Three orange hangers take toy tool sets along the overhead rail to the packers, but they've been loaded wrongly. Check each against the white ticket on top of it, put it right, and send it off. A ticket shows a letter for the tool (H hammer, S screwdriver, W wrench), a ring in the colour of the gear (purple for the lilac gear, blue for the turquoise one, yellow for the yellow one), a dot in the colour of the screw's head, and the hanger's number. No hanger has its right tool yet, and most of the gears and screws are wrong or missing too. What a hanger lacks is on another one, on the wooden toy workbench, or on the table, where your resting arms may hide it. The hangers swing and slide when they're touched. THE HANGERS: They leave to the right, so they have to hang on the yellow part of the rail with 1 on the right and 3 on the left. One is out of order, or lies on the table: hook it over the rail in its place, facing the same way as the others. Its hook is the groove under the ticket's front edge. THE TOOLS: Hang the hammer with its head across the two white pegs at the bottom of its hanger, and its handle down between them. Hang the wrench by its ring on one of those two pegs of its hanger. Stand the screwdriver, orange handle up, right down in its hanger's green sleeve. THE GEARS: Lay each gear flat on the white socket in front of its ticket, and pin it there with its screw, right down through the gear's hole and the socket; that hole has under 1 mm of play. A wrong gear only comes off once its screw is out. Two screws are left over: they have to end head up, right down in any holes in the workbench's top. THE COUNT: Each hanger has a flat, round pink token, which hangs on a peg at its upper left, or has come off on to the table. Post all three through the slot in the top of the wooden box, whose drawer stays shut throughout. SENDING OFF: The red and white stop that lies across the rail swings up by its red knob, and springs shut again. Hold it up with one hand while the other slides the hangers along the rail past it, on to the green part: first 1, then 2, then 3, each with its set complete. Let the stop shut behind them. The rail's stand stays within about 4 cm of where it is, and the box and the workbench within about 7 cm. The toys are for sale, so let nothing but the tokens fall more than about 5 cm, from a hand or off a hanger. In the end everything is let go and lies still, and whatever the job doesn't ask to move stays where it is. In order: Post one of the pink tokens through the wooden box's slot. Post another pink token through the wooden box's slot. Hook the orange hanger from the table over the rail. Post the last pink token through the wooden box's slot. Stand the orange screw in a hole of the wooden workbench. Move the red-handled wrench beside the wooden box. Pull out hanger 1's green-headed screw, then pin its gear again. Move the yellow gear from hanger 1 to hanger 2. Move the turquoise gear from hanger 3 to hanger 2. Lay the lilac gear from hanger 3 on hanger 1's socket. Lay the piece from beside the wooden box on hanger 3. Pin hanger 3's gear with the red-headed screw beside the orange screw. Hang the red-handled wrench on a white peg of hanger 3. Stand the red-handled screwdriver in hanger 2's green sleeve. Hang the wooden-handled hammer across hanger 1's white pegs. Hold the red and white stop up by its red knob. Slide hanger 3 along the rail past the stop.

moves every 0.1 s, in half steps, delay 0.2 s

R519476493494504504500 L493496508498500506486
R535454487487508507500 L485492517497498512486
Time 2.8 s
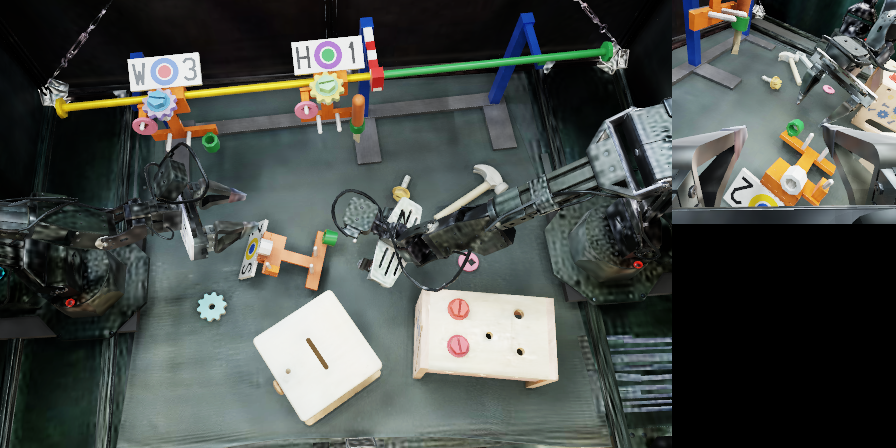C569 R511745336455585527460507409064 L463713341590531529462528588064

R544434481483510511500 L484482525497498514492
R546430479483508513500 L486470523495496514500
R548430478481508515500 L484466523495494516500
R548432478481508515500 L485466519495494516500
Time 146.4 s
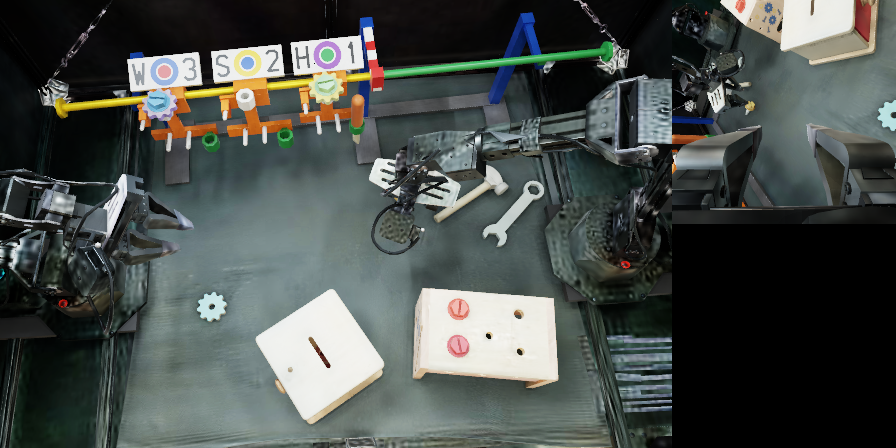C569 R530743360506599510593498462046 L443691321579561498555431546037

R481514517500504502500
R483516515
R487512513
R491510509
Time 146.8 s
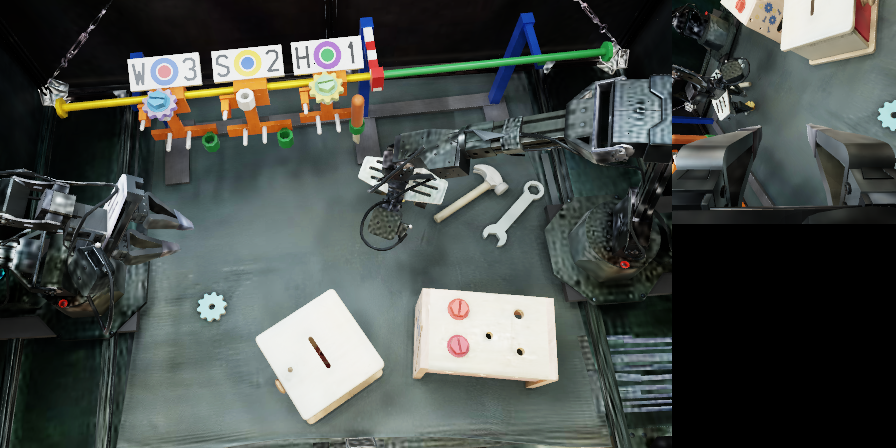C569 R527746361507599510592497462046 L443691321579561498555431546038

R493510510
R495512508
R497514508
R501508508
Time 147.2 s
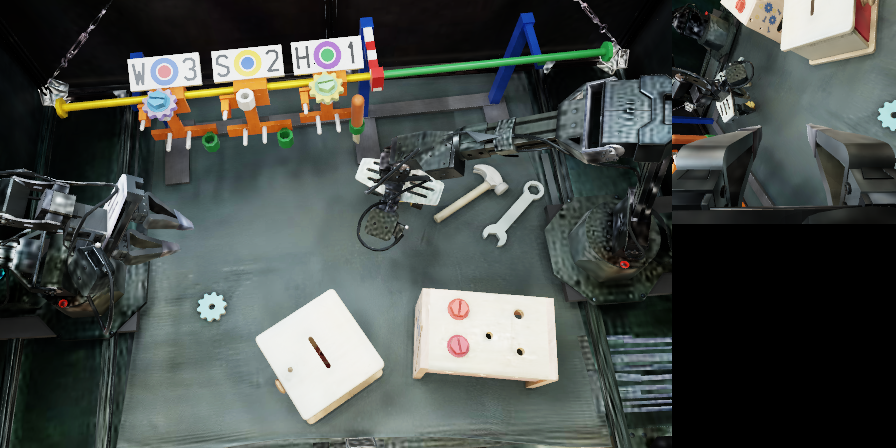C569 R526748362506599510592498462046 L443691321579561498555431546037

R502502506
R506502506
R505502508
R506502506
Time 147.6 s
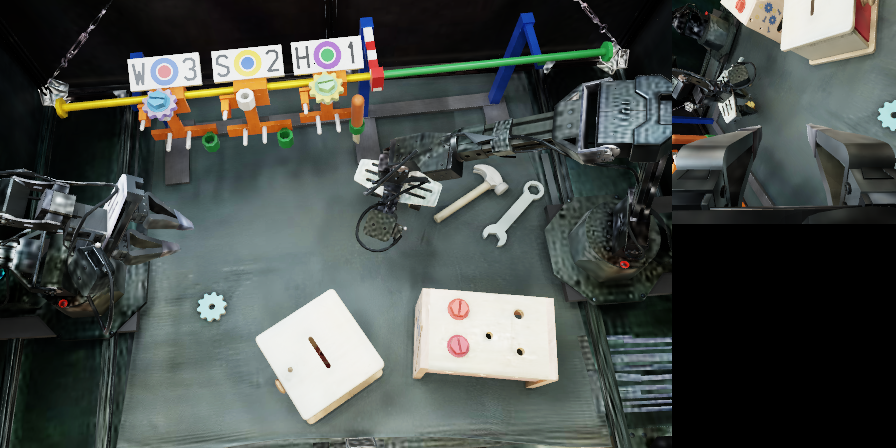C569 R526749362505599510593499462046 L443691321579561498555431546038

R504500506
R504500506
R504500506
R504500506
R504500504
R504502504
R504502502
R504500504
hold
R504500504
R504502504
R504502504
R504500504
R502500504
R502500504
R504500504
R504500502
R504500502
R504500504
R504500504
R508500503
R512500501
R512500503
R506496502
R502494502
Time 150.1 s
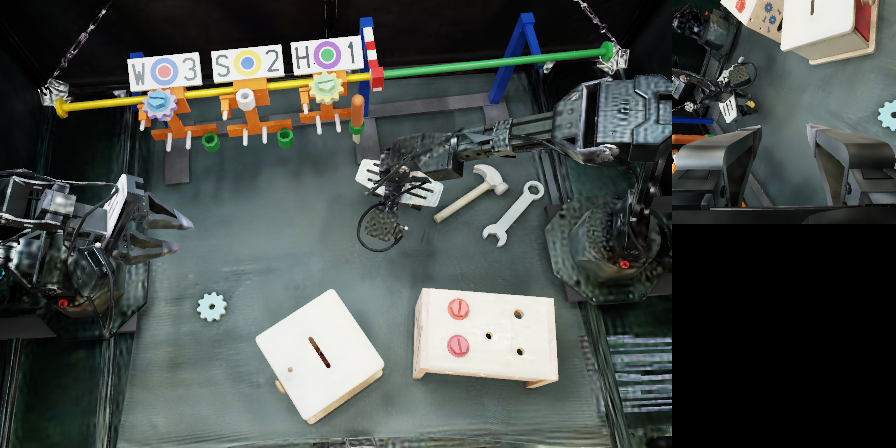C569 R527750362506599510592498462046 L443691321579561498555431546038

R502494504
R502494504
R504494504
R502494504
R504494502
R502494504
R502494504
R500492504
R502494502
R500492504
R502494502
R502494502
R502494502
R500494504
R500492504
R502494502
R500496502
hold
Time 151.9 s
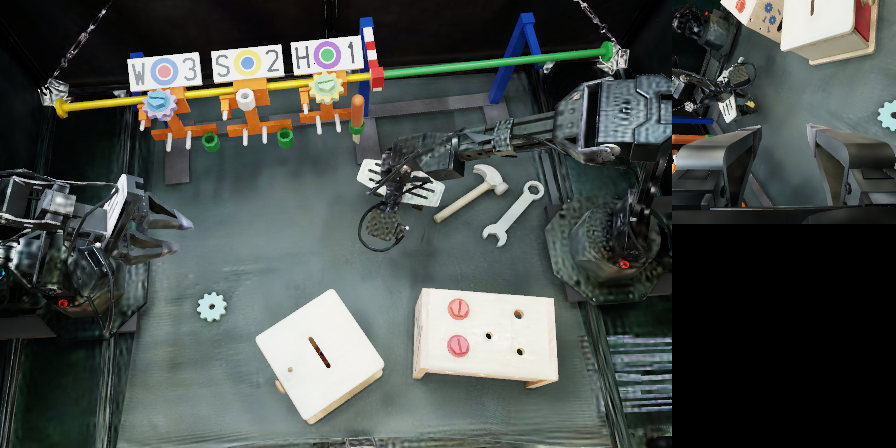C569 R527750362506599510592498461046 L443691321579561498555431546038

R502496502
hold
hold
R502496502
R502496502500502500483
R500498500500502500483
R500498500500500500490
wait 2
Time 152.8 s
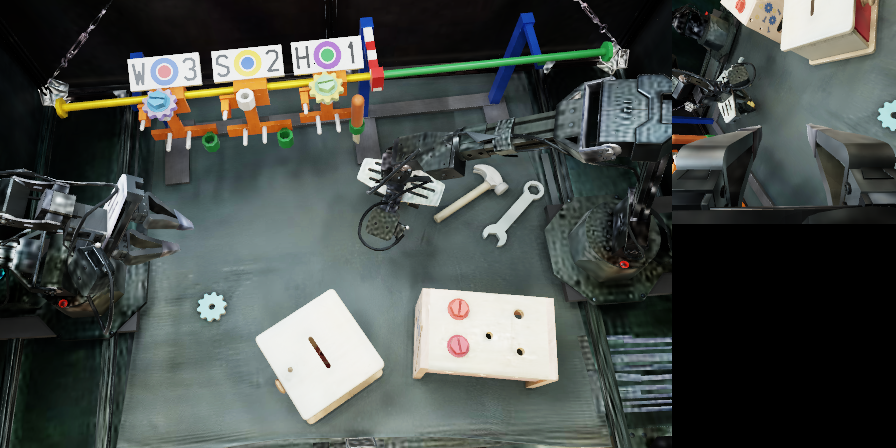C569 R527750362506599510592499461030 L443691321579561498555431546038

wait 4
R500500504
R502500506
R499500508
R502500504
hold
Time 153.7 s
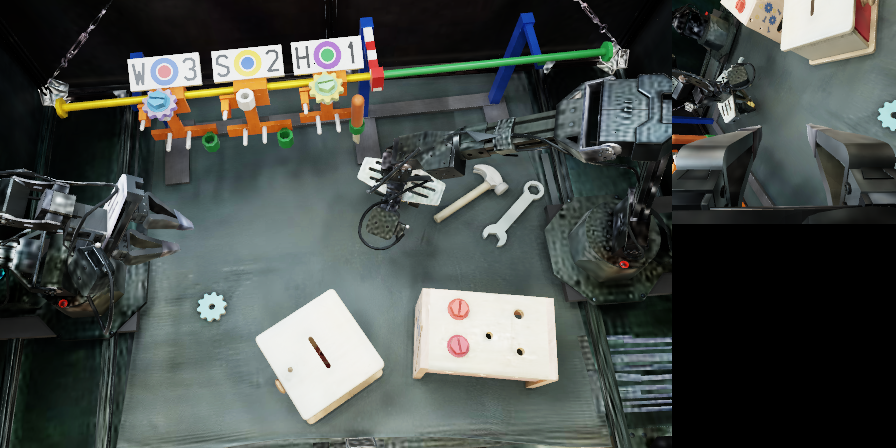C569 R528749363506599510592498461030 L443691321579561498555431546038

hold
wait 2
R500500500500500500470
R502502500500500500470
R502502500500500500472
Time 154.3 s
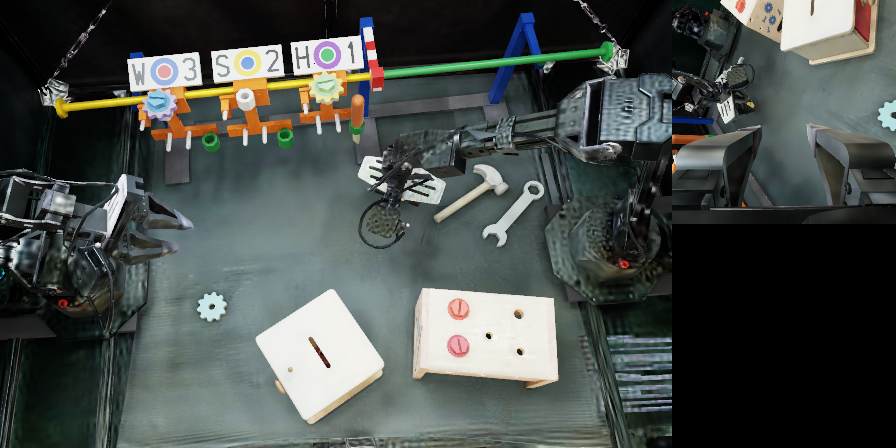C569 R528749363506599510592498461029 L443691321579561498555431546038

R500502500500500500472
R502500500500500498472
hold
hold
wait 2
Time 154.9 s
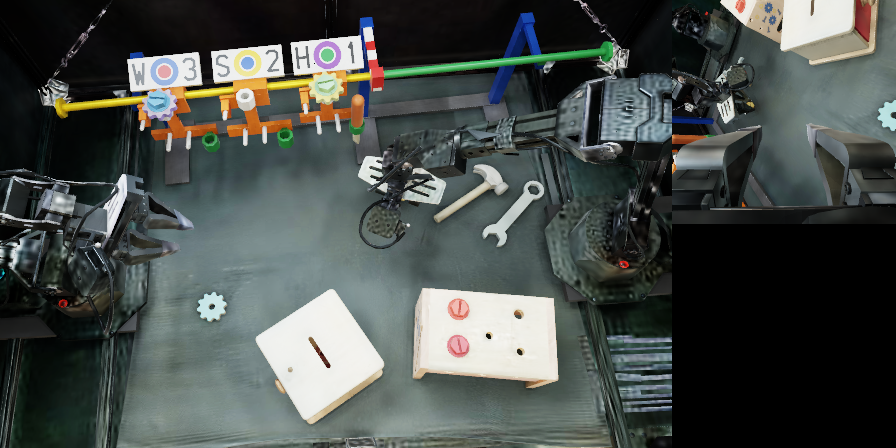C569 R528749363506599510592498461029 L443691321579561498555431546038

hold
hold
R496502500
hold
hold
hold
R496502500
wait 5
R500482500
R500464500
R500444500
R498430500
R512424473485502511490
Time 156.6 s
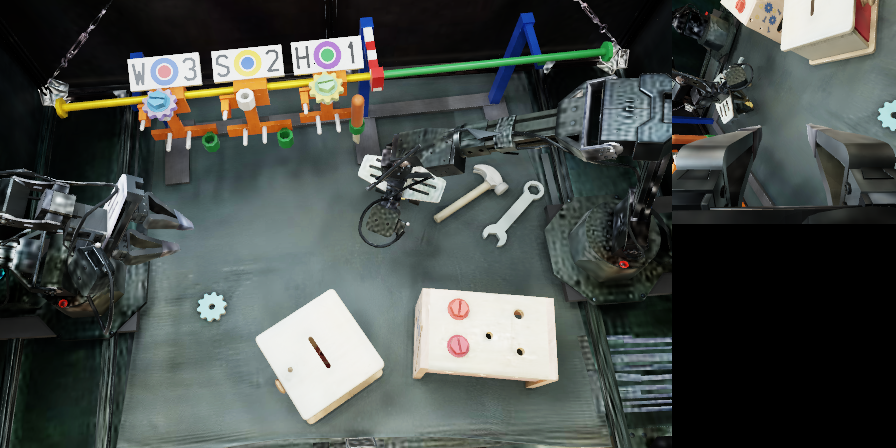C569 R528746363508599510592497460029 L443691321579561498555431546038

R526420448473506518490
R537430435466508520490
R545446431467508518490
R538464443473506512490
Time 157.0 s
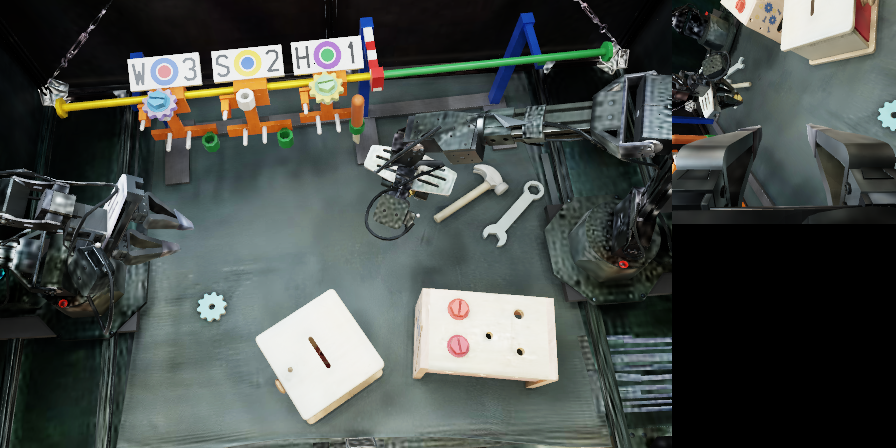C569 R530733356499600497591500459029 L443691321579561498555431546038

R543460433469504514490
R550452420465504515490
R552448420465506515490
R550454424467506514490
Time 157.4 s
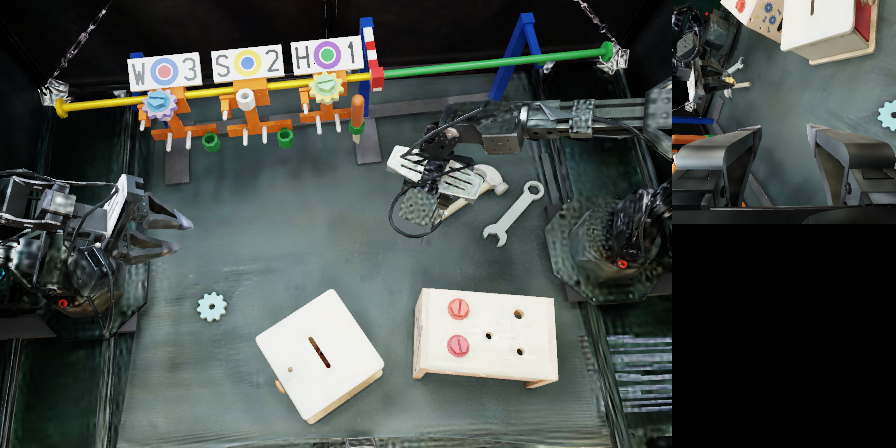C569 R537725345489597479590501457029 L443691321579561498555431546038

R545464433469504510490
R543464435469504510490
R543466433469504512490
R539472439471504510490
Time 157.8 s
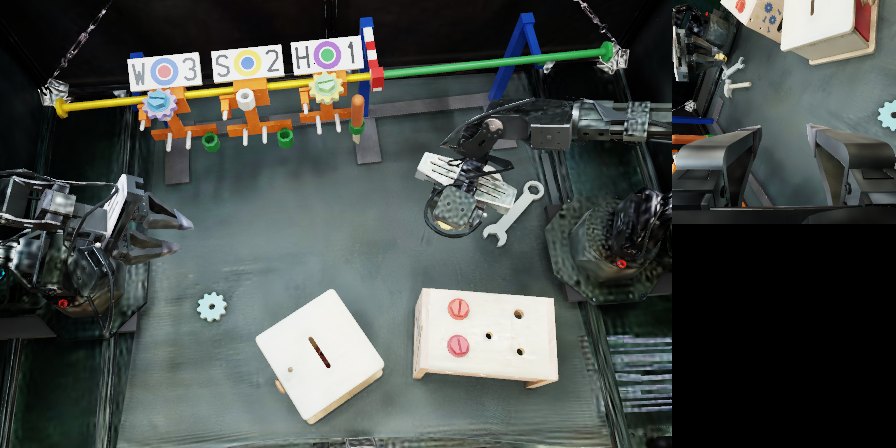C569 R544717333480591463589501455029 L443691321579561498555431546038

R539470439469504510490
R541468435467504512490
R536474443471504510490
R537474441471504510490
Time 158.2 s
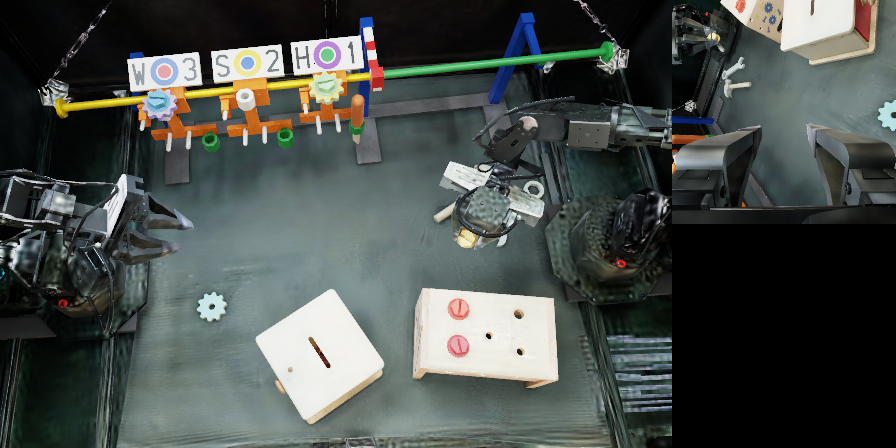C569 R550710323472581449589501454029 L443691321579561498555431546038

R541472437469504512490
R536474443471502510490
R538474443469502510490
R539470439465502511490
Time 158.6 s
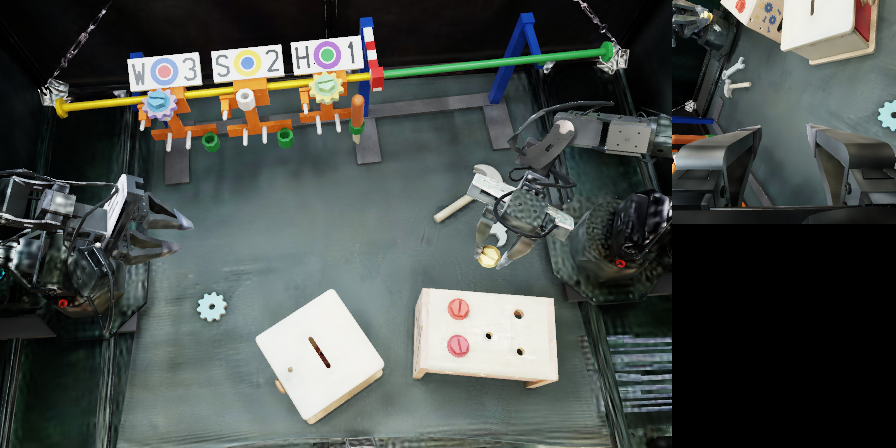C569 R556704313464569437588502452029 L443691321579561498555431546038

R532476450471502510490
R529480456471502508490
R527482458471502506490
R525484462473502506490
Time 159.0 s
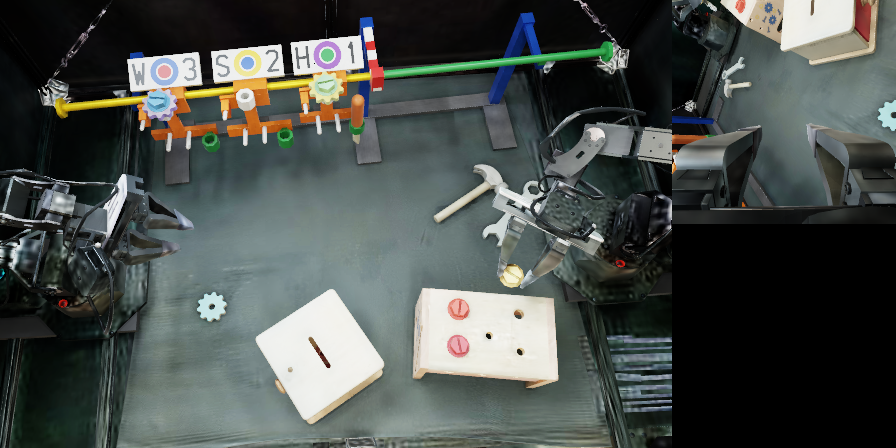C569 R562698305459555428587502452029 L443691321579561498555431546038

R520488469478502504490
R516504477484500503490
R511516483486500499490
R509522487488500497490
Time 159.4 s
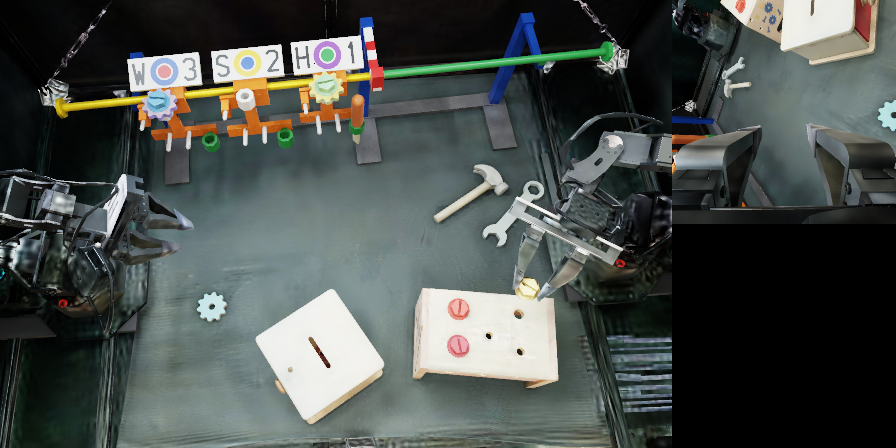C569 R565696300455545422587501451029 L443691321579561498555431546038

R507522488488500499490
R507522488490500497490
R507522490490502497490
R507522490490502497490
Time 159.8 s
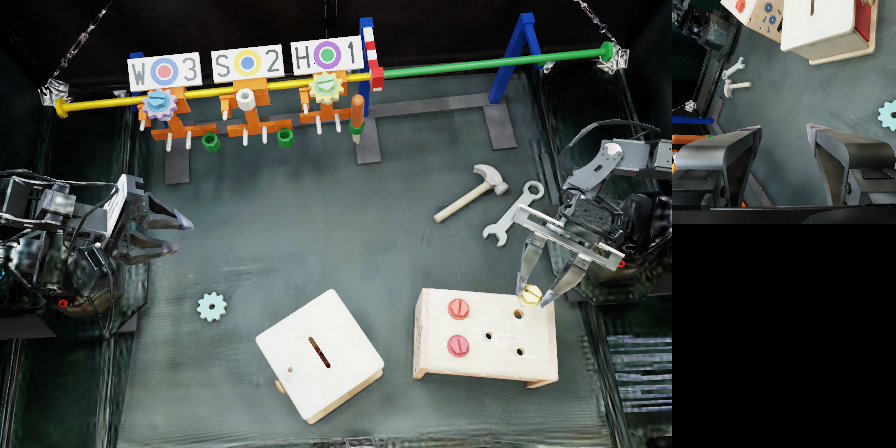C569 R566698298455541421587501451029 L443691321579561498555431546038

R507516490490500497490
R505510492492500495490
R504510494494500494490
R504510496494500494490
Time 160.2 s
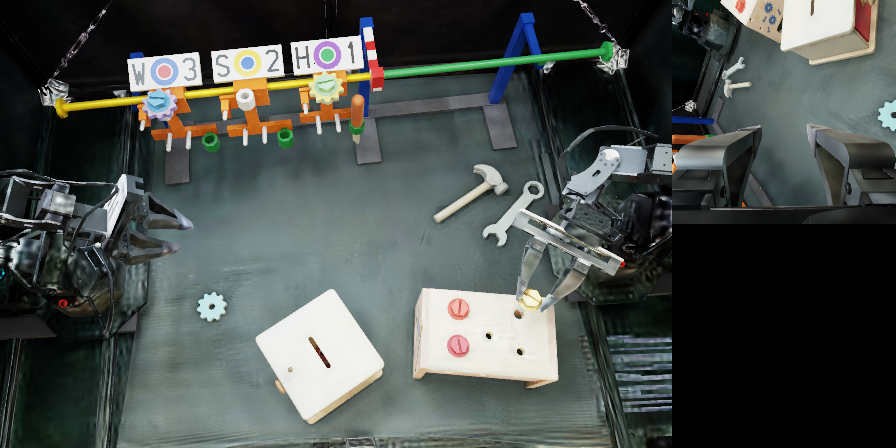C569 R567700298454538420587501450029 L443691321579561498555431546038

R504508496496498496490
R504508494494498494490
R504508496494500494490
R502508496494500494490
R502508496496500496490
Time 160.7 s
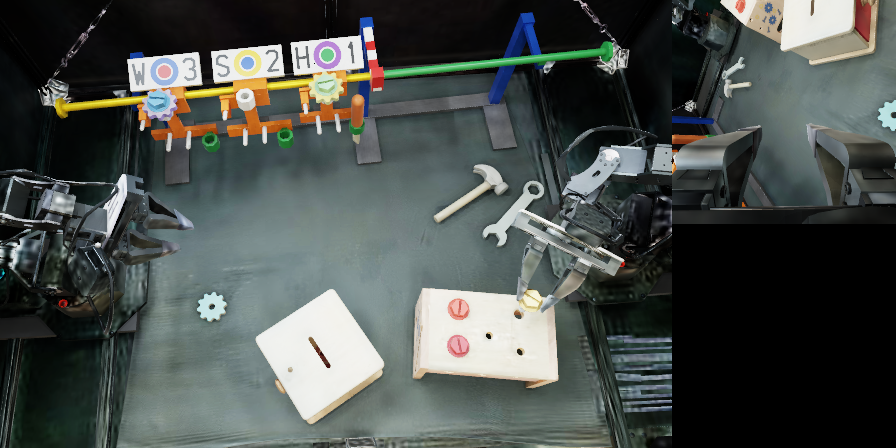C569 R567700297454538420587501450029 L443691321579561498555431546038

R502508496496500494490
R502508496494500494490
R504508496494500494490
R504508496494500494490
R504508496494500494490
R504508496496498494490
R502508496496500496490
R502506496494500496490
R502508496494500494490
R502508496494500494490
R502508496496500494490
R502508496496500494490
R504508496496498496490
R504506496494498496490
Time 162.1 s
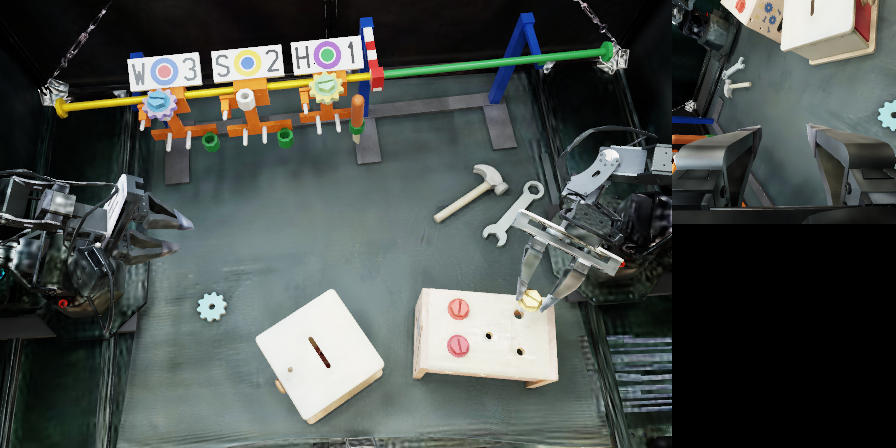C569 R566700298453538420587501450029 L443691321579561498555431546038

R504506496494500494490
R502508496494500494490
R502508496496500494490
R502508498496500494490
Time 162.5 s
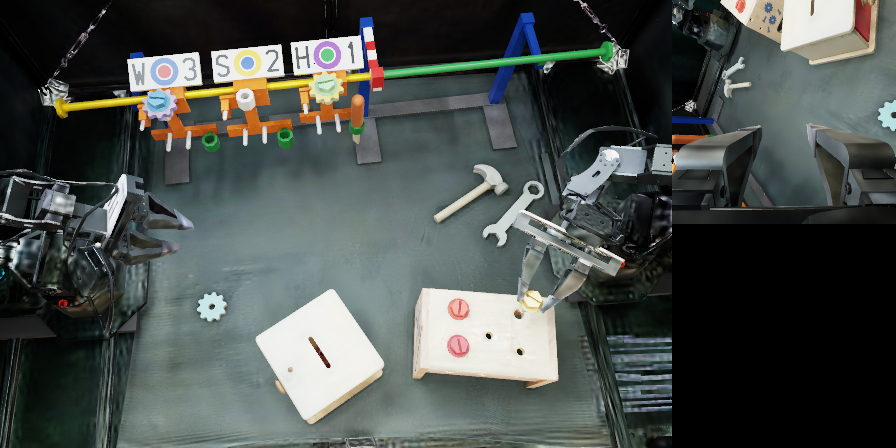C569 R567700297454538420587501451029 L443691321579561498555431546038

R502508496494500494490
R502506496494500496490
R502508496494500494490
R502508496494500494490
R502508496496500494490
R504516496494500494490
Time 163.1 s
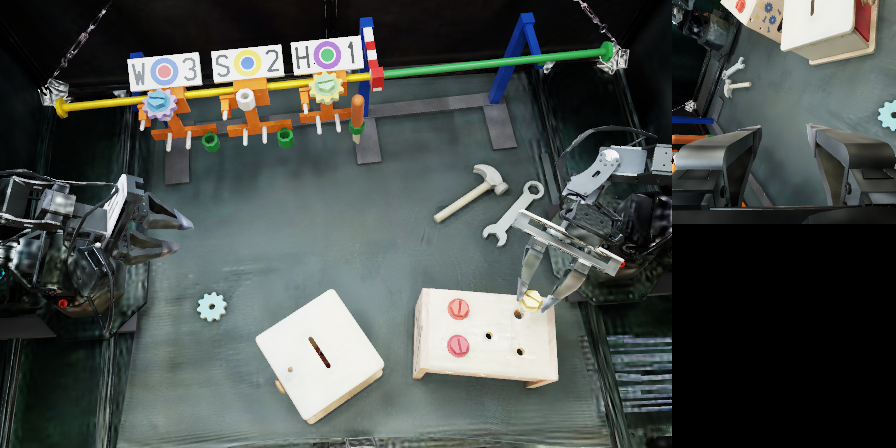C569 R567700297454538420587501450029 L443691321579561498555431546038

R504524496494500494490
R504526494495500492490
R502526496495500492490
R504526496493500491490
R506526494493500491490
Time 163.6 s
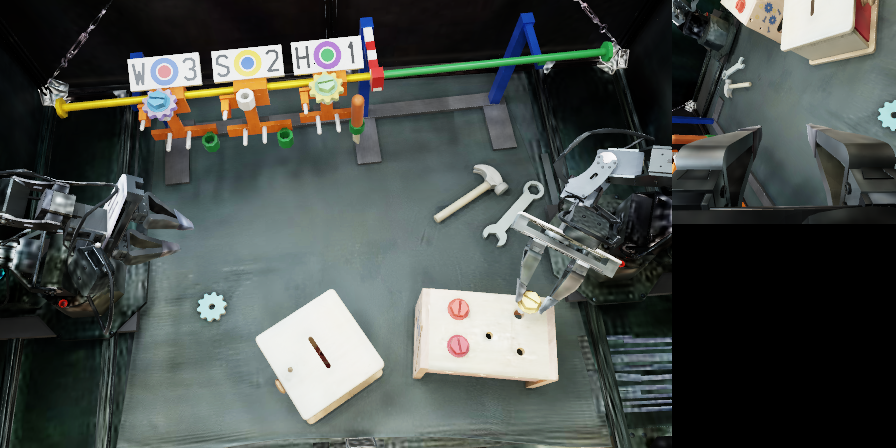C569 R567702297454538420587500450029 L443691321579561498555431546038

R506522494493500491490
R502518496494502494490
R502514496494500494490
R502510498494500494490
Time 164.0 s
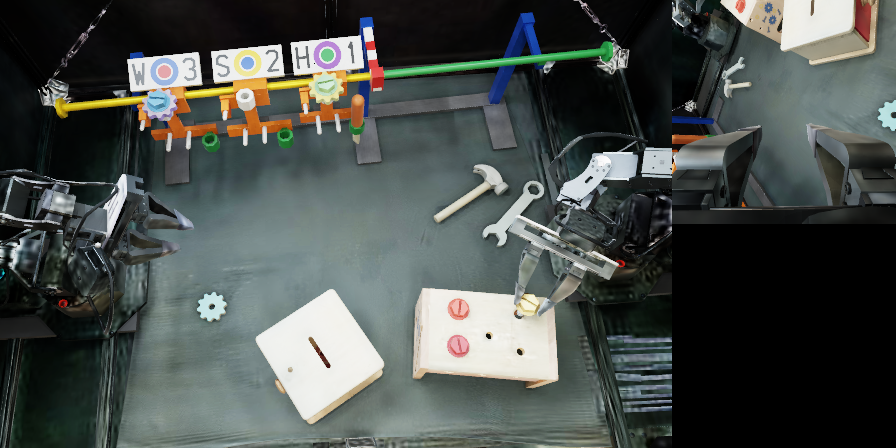C569 R567705297454538419587499450029 L443691321579561498555431546038

R504508496494500494490
R504508496494500494490
R504508496496500496490
R504508496496500494490
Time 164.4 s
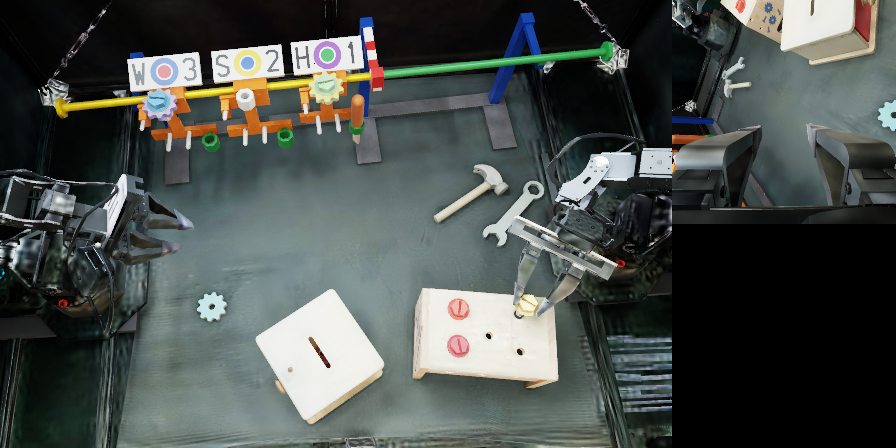C569 R567705297455538419587499451029 L443691321579561498555431546038

R504508496494500494490
R504508496496500494490
R504508496494500494490
R504508496494500494490
R504506496496500496490
R504508496494500494490
R504508496496500496490
R504508496496500496490
R504508496494500494490
R504508496494500494490
R504506496496500496490
R504508496494500494490
R504508496496500494490
R504508496496500496490
R504506496496500496490
R504508496494500494490
R504508496494500494490
R504508496494500494490
R504512496496500496490
R504518496494500496490
R504520496494502494490
R504522496495502492490
R504524496496500494490
R506522494496500494490
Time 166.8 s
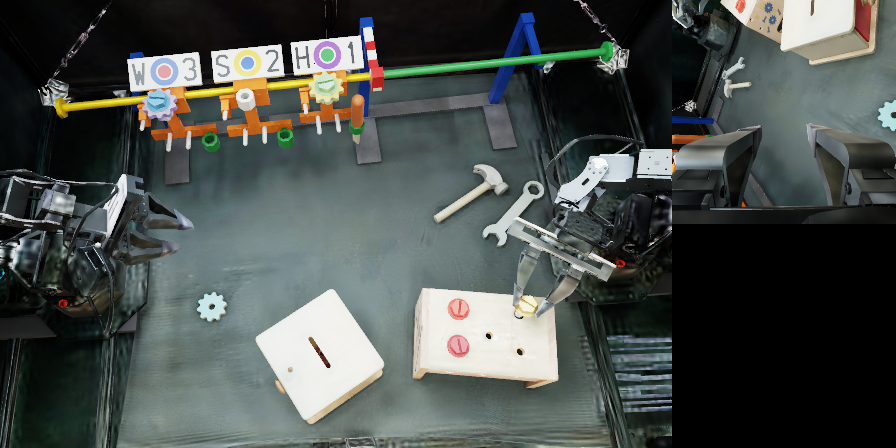C569 R567707297454537419587499450029 L443691321579561498555431546038

R506520494494500494490
R507522492494500494490
R507520492494500494490
R506516494494500494490
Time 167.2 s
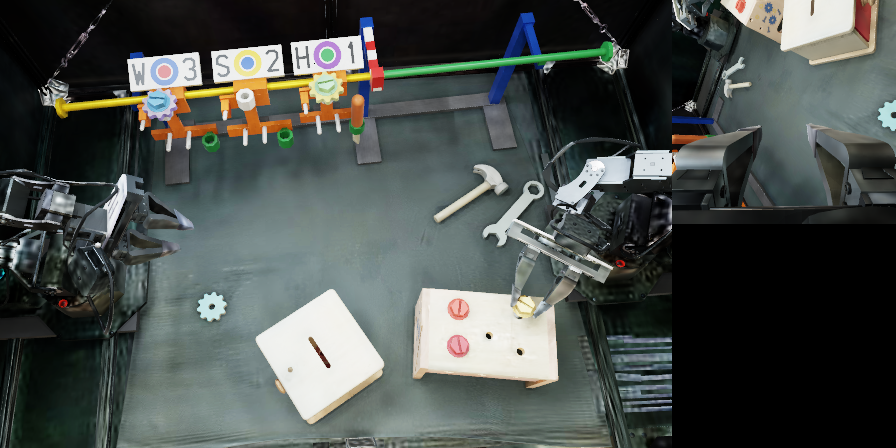C569 R567709297454538420587499450029 L443691321579561498555431546038

R506512494494500494490
R506510494496500494490
R506510496496500494490
R506510496496500494490
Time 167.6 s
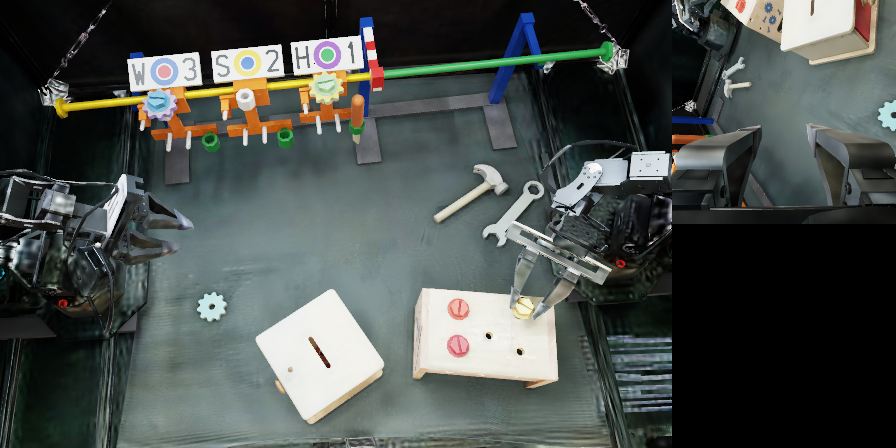C569 R567710297454537420587499450029 L443691321579561498555431546038

R506508494494498494490
R506508494496498494490
R506508496496500494490
R506508496496500494490
R506508496494500496490
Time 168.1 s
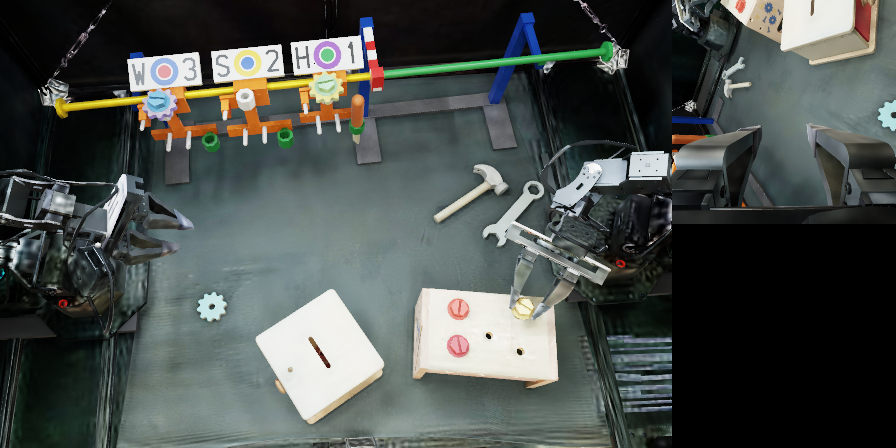C569 R567710297454538419587499450029 L443691321579561498555431546038

R506508496496500496490
R504506496494500496490
R504506496494500494490
R506508496494500494490
R506508496496500494490
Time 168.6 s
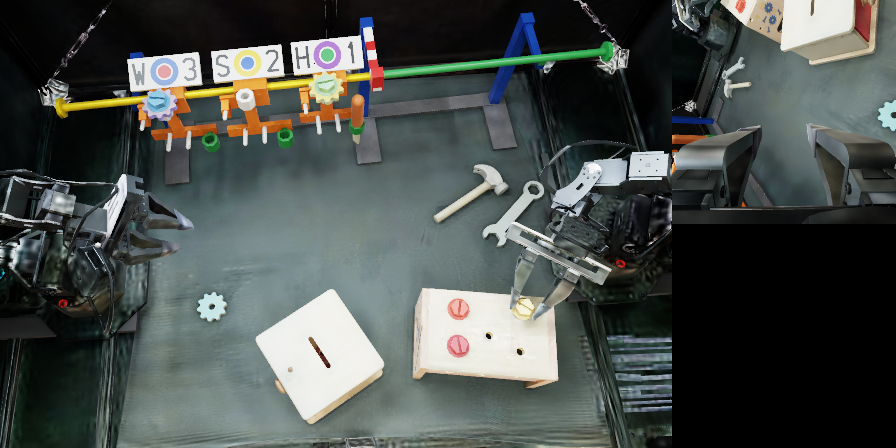C569 R567710297455538419587499451028 L443691321579561498555431546038

R506508496496500494490
R504508496496500494490
R504506496496500494490
R504506498494502494490
R504506496496500494490
R504506496496500496490
R506506496496500496490
R504506496496500496490
R504506496496500496490
R504506496494500494490
R504518496494500494490
R504526498496500494490
R506530496496502494490
R506524496494502494490
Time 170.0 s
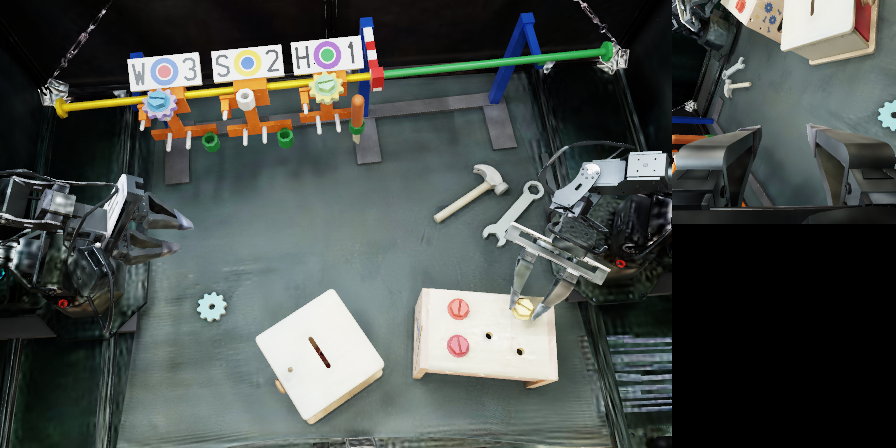C569 R567712297455538419587499451028 L443691321579561498555431546038

R506522496494502494490
R506524496494500494490
R504524496496500494490
R506524496494502494490
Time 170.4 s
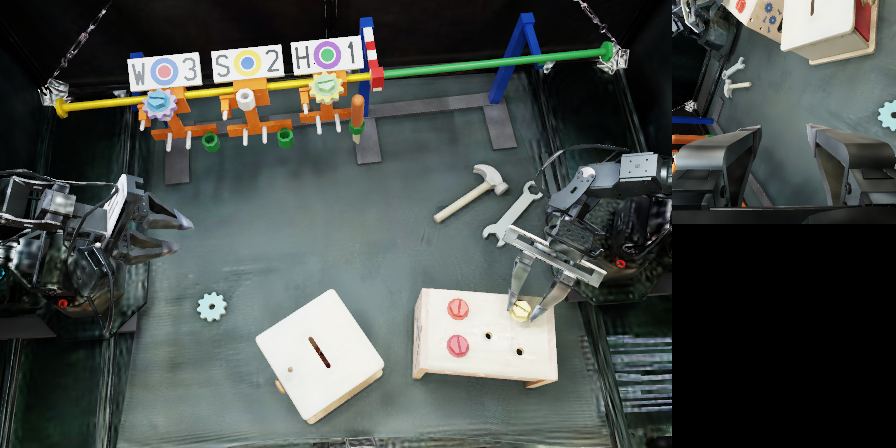C569 R567715297455537419587499451028 L443691321579561498555431546038

R506522496494502494490
R506516496494502494490
R506512496496502494490
R506510496496500494490
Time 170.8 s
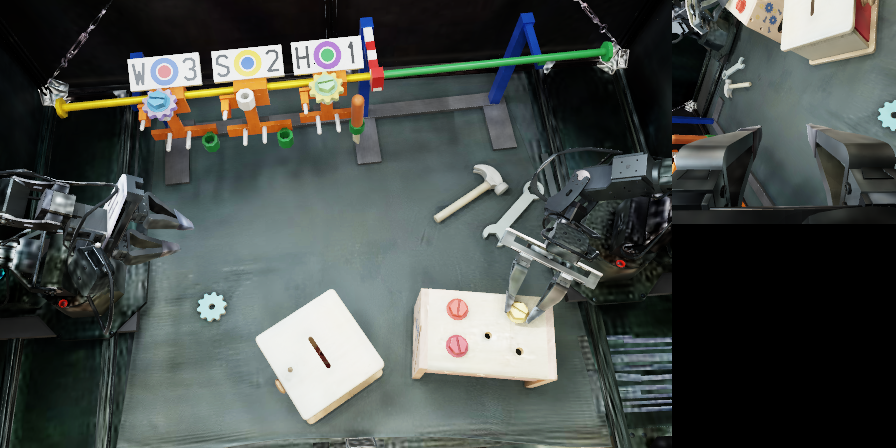C569 R567717297455537419587499451028 L443691321579561498555431546038

R508510497496500494490
R506510496496500494490
R506510496496500494490
R508508497496500494490
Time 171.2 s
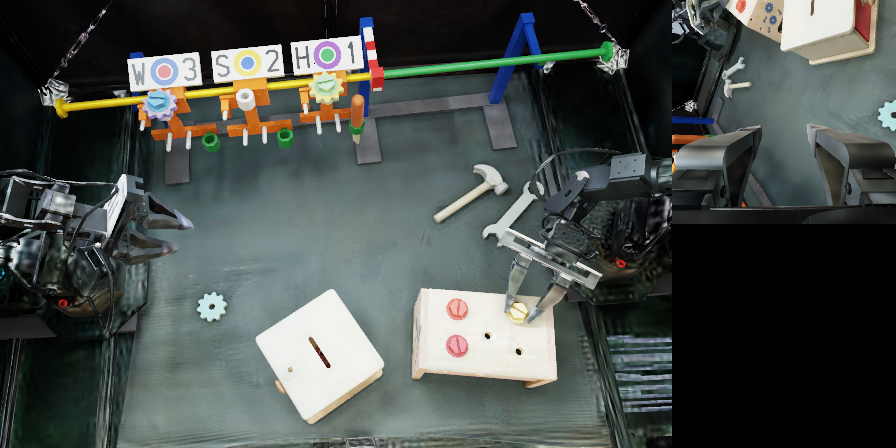C569 R567717297455537419587499451028 L443691321579561498555431546038

R506508496496502494490
R506508496496502494490
R506508496496500494490
R506506496496500496490
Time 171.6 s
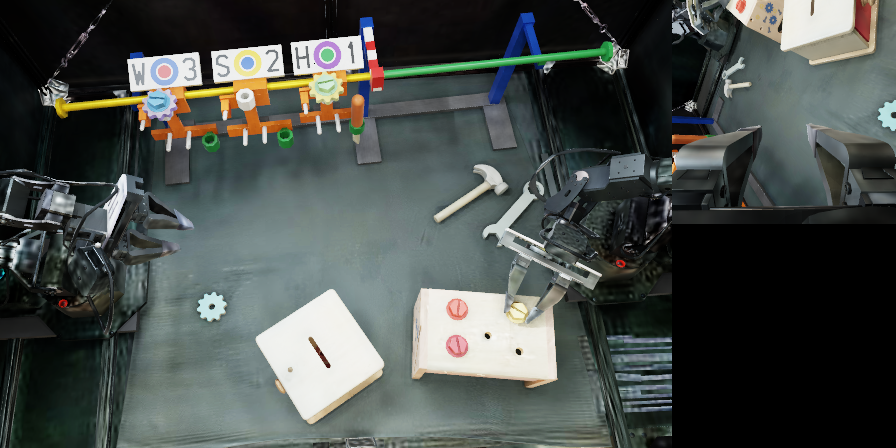C569 R567717297455538419587499451028 L443691321579561498555431546038

R506506496496500496490
R506506496496500494490
R506506496494500494490
R508506495496500494490
R506506496496500496490
R506506496496500496490
R508506497496500496490
R508506495496500496490
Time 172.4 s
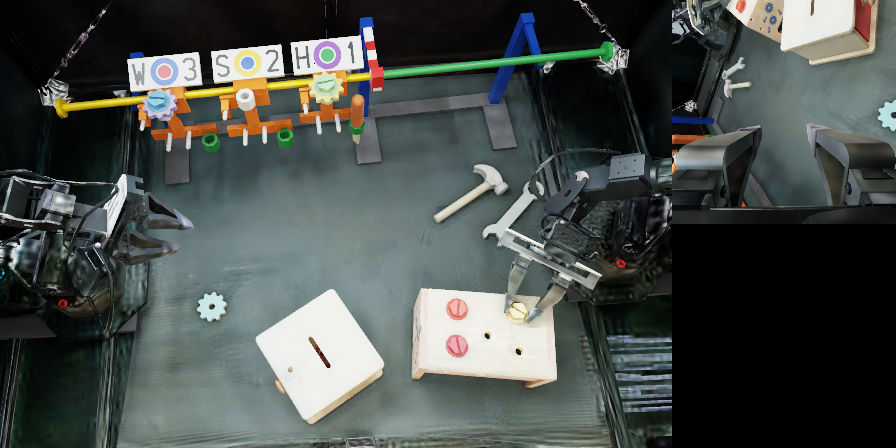C569 R567717297455538419587499451028 L443691321579561498555431546038

R508506495494500494490
R508506495496500494490
R506506496496500496490
R508506497496500496490
R506506496494500494490
R506506496494500494490
R506506496496500496490
R506506496
R506506496496502496514
R506504496496502496513
R506504496496500496511
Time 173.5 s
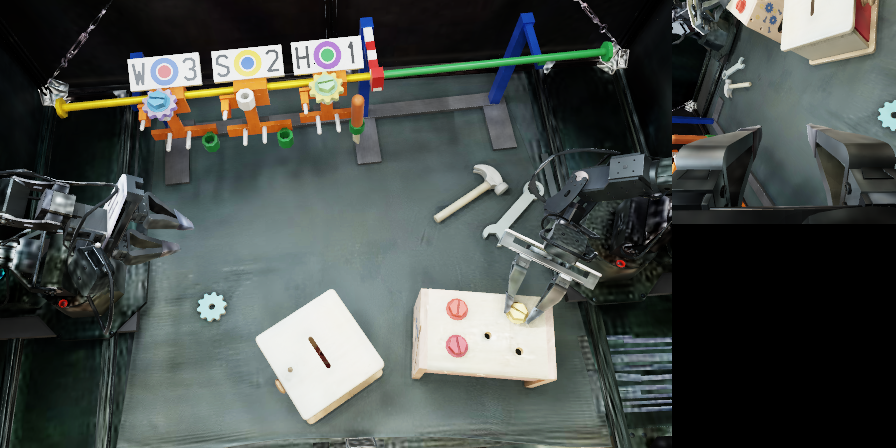C569 R567717297455538419587498451029 L443691321579561498555431546038

R508508497496500494500
R508508497496500494500
R508508495494500494500
R508506495494500494500
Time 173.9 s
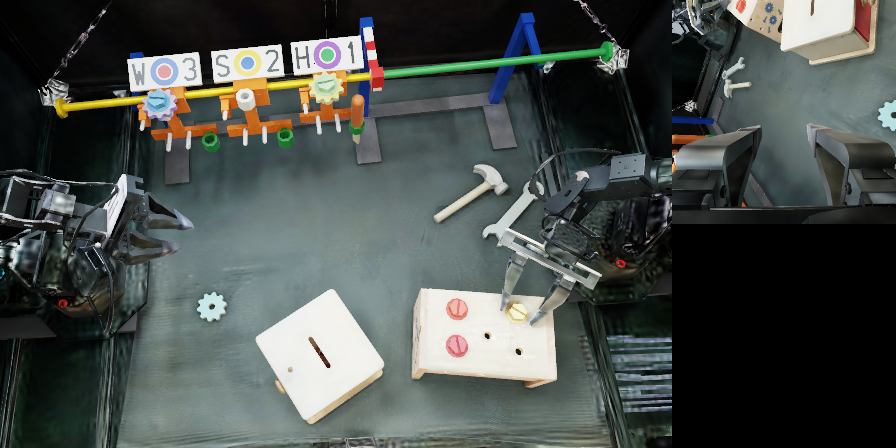C569 R567717297455538419587499451040 L443691321579561498555431546038

R508506495494500494500
R508506495496500494500
R508506497496500494500
R506506496496500496500
R506506496496502496500
R506504496494500496500
R508506495494500494500
R508506495494500494500
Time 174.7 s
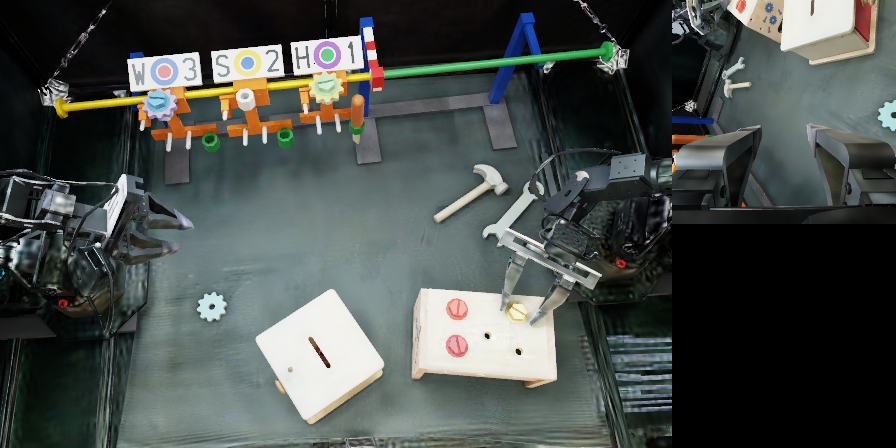C569 R567717297454538419587499450040 L443691321579561498555431546038

R508506495496500494500
R506508496496500494500
R506508496496500496500
R506506496496500496500
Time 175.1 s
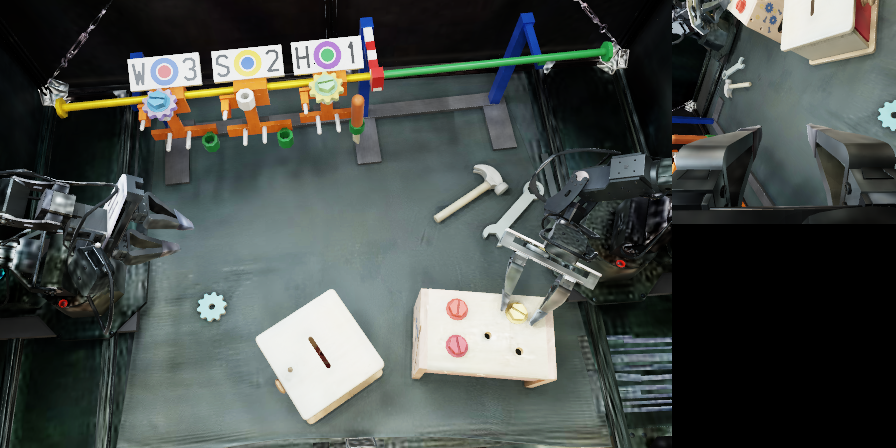C569 R567717297455537419587498450040 L443691321579561498555431546038

R506506496496502494500
R506506496496500496500
R508508497496500494500
R508506495494500494500
